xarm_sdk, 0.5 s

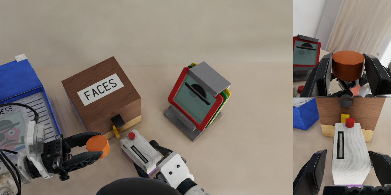R 245 6 73, 64 69 -33, 74 -68 1, 59. L 217 103 219, 30 -92 26, -91 -20 36, 40. Camera -3 -3 859, 45 3 -89, 7 -100 1
right.set_servo_cartesian([244.8, 5.7, 72.8, 178.2, -70.4, 49.2])
right.set_gripper_position(624)
left.set_servo_cartesian([217.3, 102.7, 218.8, 53.8, -63.8, 51.7])
left.set_gripper_position(422)

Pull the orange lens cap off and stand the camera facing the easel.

right.set_servo_cartesian([241.8, 8.2, 73.6, 177.8, -70.5, 50.4])
right.set_gripper_position(649)
left.set_servo_cartesian([217.3, 102.7, 218.6, 54.0, -63.7, 51.5])
left.set_gripper_position(0)
